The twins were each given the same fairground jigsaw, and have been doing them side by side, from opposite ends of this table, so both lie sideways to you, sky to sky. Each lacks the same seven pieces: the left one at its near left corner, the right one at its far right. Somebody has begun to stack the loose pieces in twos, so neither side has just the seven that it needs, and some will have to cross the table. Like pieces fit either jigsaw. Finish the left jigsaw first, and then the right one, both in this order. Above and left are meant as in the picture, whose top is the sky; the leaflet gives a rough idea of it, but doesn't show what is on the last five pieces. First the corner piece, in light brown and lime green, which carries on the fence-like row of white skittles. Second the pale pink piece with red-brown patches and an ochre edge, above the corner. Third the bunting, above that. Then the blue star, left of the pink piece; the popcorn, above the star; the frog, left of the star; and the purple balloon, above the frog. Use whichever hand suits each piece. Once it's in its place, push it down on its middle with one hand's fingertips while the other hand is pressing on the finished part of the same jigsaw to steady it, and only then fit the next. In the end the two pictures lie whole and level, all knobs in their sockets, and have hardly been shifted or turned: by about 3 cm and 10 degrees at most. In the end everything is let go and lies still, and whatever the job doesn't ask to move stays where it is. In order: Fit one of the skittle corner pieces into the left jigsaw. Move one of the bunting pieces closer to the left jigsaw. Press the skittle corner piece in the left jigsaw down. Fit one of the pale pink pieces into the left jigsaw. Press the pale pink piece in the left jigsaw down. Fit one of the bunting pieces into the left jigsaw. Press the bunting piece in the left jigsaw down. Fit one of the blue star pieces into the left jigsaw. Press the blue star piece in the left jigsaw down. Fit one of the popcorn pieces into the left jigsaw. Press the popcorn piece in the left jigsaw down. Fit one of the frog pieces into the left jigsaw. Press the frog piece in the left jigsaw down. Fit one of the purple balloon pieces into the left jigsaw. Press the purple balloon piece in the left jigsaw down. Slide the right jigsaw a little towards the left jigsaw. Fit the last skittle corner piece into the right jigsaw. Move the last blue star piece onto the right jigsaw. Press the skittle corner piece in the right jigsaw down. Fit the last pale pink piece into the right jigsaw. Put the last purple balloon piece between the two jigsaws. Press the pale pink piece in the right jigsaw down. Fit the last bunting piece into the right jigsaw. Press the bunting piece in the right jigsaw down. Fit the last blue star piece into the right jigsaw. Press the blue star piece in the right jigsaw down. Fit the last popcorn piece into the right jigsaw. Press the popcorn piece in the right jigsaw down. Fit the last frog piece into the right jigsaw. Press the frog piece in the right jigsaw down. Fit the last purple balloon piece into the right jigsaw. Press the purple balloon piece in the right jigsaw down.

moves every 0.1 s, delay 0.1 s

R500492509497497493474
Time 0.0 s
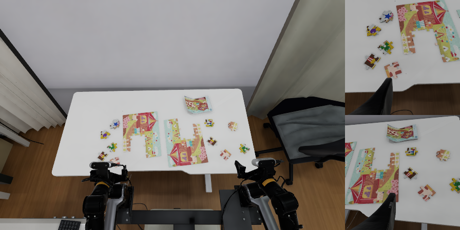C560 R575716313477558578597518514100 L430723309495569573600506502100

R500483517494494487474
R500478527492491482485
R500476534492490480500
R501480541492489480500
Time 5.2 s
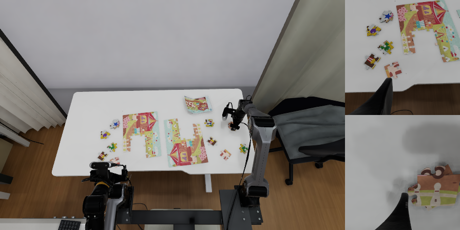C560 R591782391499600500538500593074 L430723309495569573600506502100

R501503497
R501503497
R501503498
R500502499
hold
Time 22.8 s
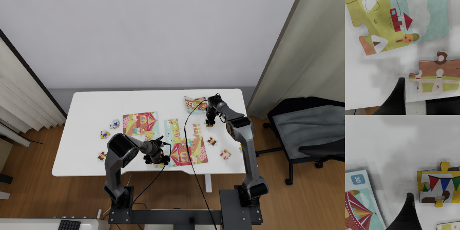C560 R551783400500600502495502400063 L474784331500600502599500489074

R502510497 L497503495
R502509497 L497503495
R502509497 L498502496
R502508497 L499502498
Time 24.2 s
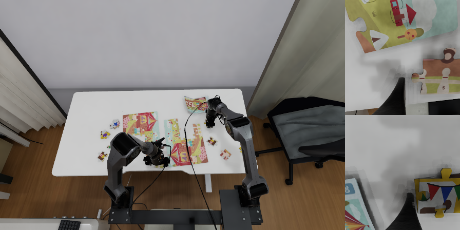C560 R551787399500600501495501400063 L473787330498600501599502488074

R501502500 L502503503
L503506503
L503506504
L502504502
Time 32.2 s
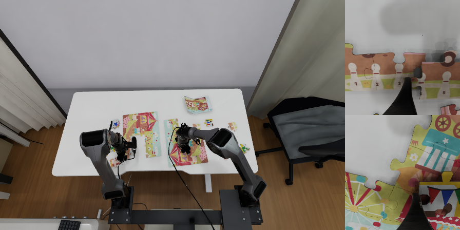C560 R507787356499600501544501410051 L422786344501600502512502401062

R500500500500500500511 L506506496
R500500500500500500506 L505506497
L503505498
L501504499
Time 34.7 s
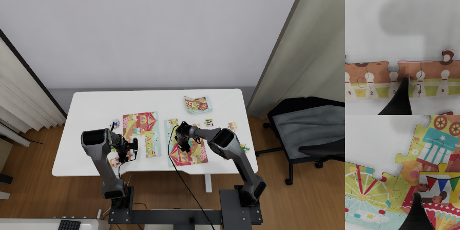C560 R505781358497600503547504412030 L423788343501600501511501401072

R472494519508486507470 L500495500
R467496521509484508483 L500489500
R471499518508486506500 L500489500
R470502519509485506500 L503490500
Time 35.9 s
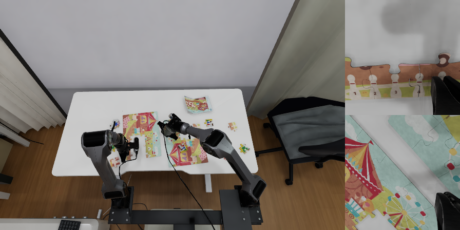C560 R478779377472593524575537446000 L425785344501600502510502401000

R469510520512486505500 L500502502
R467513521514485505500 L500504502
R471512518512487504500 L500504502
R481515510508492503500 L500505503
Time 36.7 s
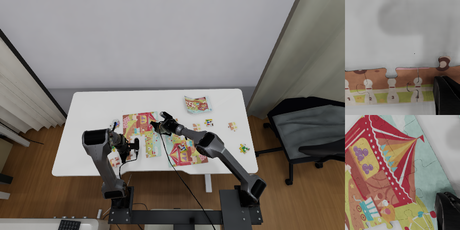C560 R467786384462587531581547465000 L425788343501600501511500401000

R496506501 L500503501
R496506501 L500503499
R496507501 L500504497499500500500
R498508499 L500505495
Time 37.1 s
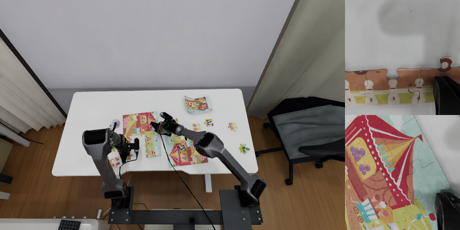C560 R467787384463587531581547464000 L425788343501600501511501401000

R500508497501498500500 L501505493498499499500
R505517493498498497500 L501507491
R509525490496499495500 L500509491497500499500
R512529488495499493500 L501510490497500500500
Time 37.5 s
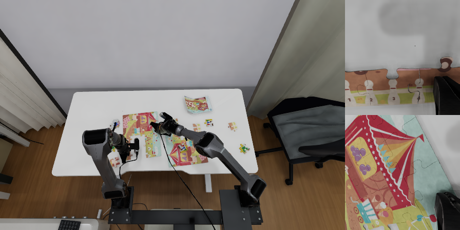C560 R467787384462587532581548465000 L425788343501600501511501401000

R513532486494499493500 L501510489496500500500
R512531487495499493500 L501510490496499500500
R512531487495499494500 L501510490496499499500
R512531487495499494500 L501510490496499499500
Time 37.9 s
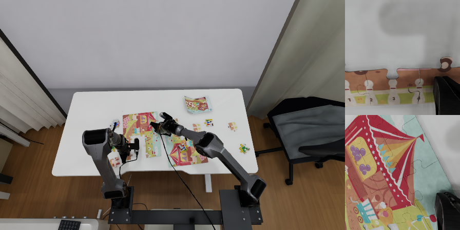C560 R467787384462587531581548465000 L425788343501600501511501401000

R512531487495499494500 L501510490496500500500
R510527489496499495500 L501510490496500500500
R509523491496499495500 L501510490496500499500
R507520492497499496500 L501510490496499499500
R506518493498499497500 L501510490496500499500
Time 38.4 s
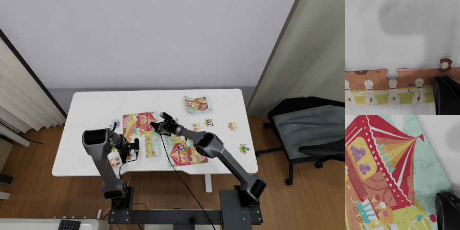C560 R467787384462587531581548465000 L425788343501600501511501401000

R505515494498499498500 L501510490496500500500
R504513495 L501510490496500500500
R503512495499499498500 L501510490496499499500
R503512495 L501510490496499499500
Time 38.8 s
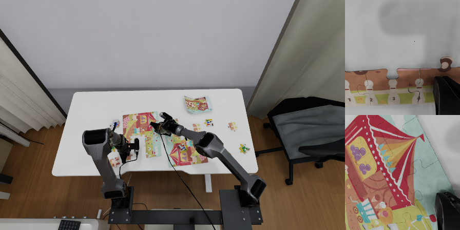C560 R467787384462587531581548466000 L425788343501600501511501401000

R503512495 L501510490496500499500
R503512495 L501510490496500500500
R503512495 L501510490496500500500
R503512495 L501510490496499499500
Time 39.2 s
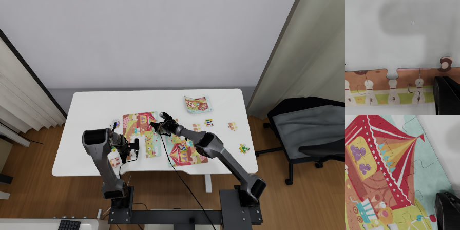C560 R467787384462587531581548466000 L425788343501600501511501401000

R503512495 L501510490496499499500
R503511495 L501510490496500499500
R503511496 L501510490496500500500
R503510496 L501510490496500500500
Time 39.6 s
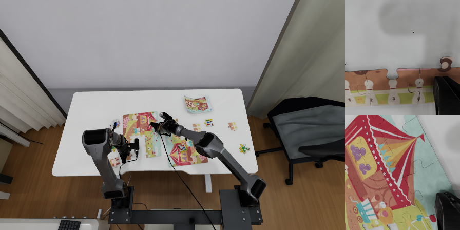C560 R467787384462587532581548466000 L425788343501600501511501401000

R503510496 L501510490496499499500
R503510496 L501510490496499499500
R503510496 L501510490496500499500
R503510496 L501510490496500500500
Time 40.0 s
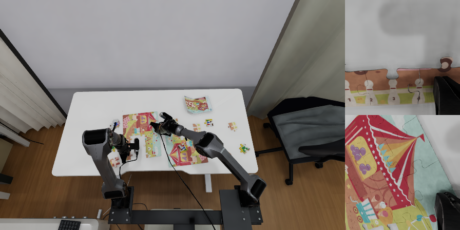C560 R467787384462587532581548466000 L425788343501600501511501401000

R503510496 L501510490496500500500
R503510496 L501510490496499499500
R503510496 L501510490496499499500
R503510496 L501510490496500500500
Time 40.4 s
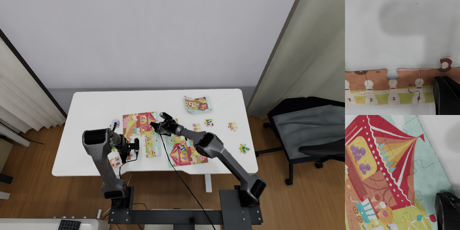C560 R467787384462587532581548466000 L425788343501600501511501401000

R503510496 L500502496499500500500
R503510496 L499494502502500500500
R503510496 L500488501
R503510496 L500482500
R503510496 L487482493500495500540
R503510496 L474484486499491500540
R503510496 L465487480499488500540
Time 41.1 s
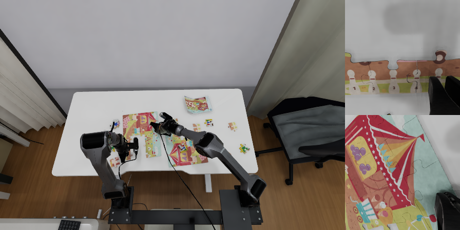C560 R467787384462587532581548466000 L424784342501600503513503401020

R503510496 L475492484499491499538
R503510496 L478498485500492499525
R503510496 L480502486500492499510
R503510496 L479503487500491500500
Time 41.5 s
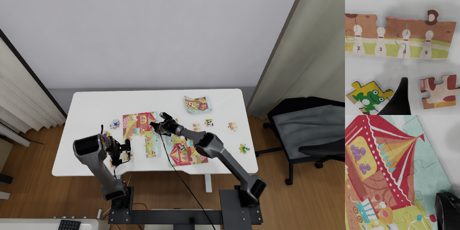C560 R467787384462587532581548466000 L415782337501600501523501403068

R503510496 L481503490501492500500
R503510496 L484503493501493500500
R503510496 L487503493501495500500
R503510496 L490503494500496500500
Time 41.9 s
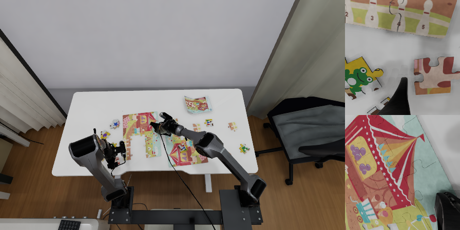C560 R467787384462587532581548466000 L409782333501600502530501405069

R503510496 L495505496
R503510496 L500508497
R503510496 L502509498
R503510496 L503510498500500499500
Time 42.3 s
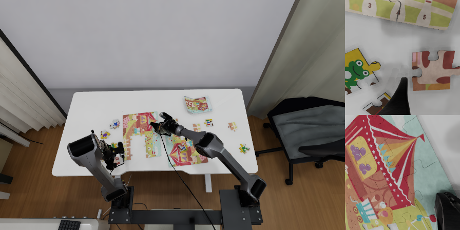C560 R467787384462587532581548466000 L407784332500600502532501405069

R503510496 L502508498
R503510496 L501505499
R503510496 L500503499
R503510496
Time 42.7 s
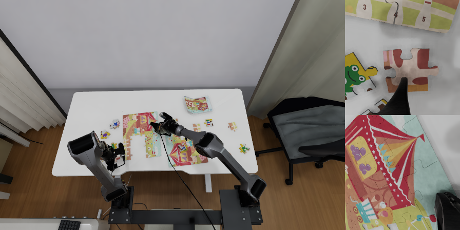C560 R467787384462587532581548466000 L408786332501600502532501405069

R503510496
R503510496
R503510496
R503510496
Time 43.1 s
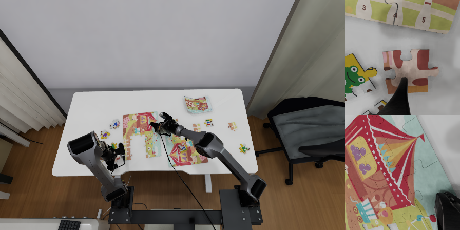C560 R467787384462587532581548466000 L408786332501600502532501405069

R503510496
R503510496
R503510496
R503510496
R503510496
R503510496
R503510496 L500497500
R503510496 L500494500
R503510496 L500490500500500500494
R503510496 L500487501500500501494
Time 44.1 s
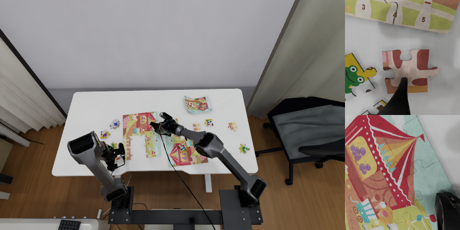C560 R467787384462587532581548466000 L408786332501600502532501405068

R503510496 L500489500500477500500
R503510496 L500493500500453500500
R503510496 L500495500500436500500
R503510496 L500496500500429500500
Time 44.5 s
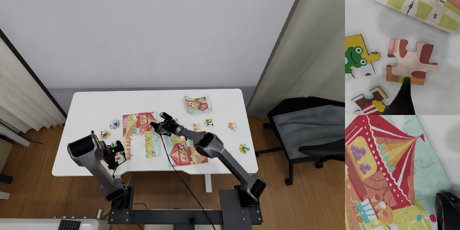C560 R467787384462587532581548466000 L408784332501600502559501419063

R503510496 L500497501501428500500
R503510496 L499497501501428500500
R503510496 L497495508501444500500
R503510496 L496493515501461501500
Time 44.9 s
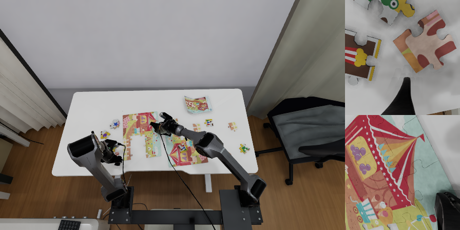C560 R467787384462587532581548466000 L410784332500600500600500495063

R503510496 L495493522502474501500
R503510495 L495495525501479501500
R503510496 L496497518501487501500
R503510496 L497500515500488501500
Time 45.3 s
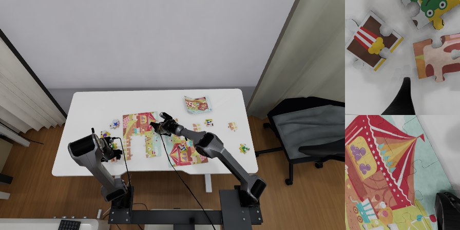C560 R467787384462587532581548466000 L408783338499600501598501522063

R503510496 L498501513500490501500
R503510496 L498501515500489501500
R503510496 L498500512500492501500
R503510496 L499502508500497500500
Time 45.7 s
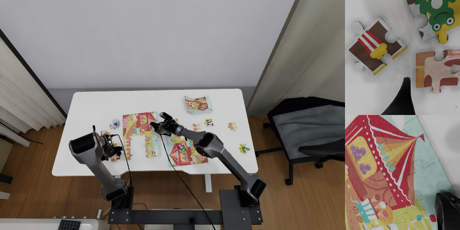C560 R467787384462587532581548466000 L408784341498600501594501533063

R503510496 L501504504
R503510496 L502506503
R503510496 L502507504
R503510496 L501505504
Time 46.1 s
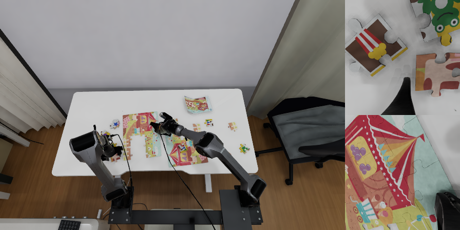C560 R467787384462587532581548466000 L408786341499600499594501534063

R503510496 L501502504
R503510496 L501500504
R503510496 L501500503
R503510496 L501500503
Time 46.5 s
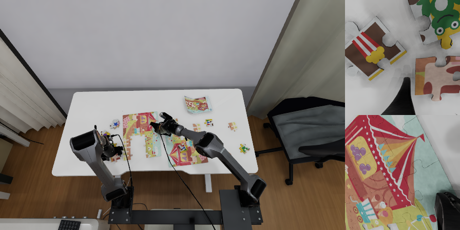C560 R467787384462587532581548466000 L408786341499600500594501533063

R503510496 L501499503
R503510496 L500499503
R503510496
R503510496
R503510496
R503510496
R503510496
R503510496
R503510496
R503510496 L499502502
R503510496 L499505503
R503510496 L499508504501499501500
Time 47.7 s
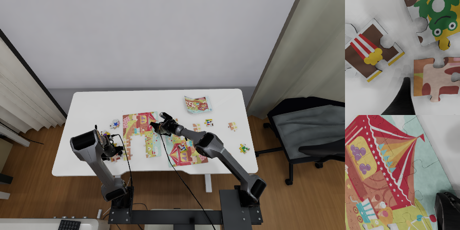C560 R467787384462587532581548466000 L408787342499600500594501533063

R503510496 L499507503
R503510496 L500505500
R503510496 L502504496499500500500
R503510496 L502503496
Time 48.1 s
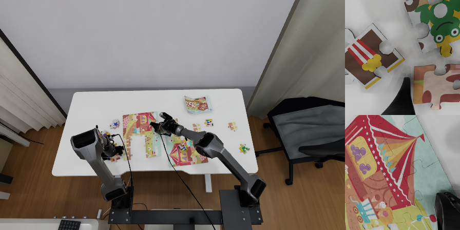C560 R467787384462587532581548466000 L408788343498600502594502534063

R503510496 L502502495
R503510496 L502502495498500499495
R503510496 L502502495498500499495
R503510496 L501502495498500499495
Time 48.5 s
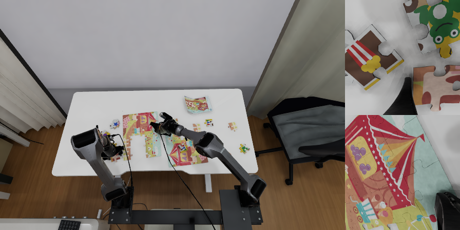C560 R467787384462587532581548466000 L408788343498600501594502534059

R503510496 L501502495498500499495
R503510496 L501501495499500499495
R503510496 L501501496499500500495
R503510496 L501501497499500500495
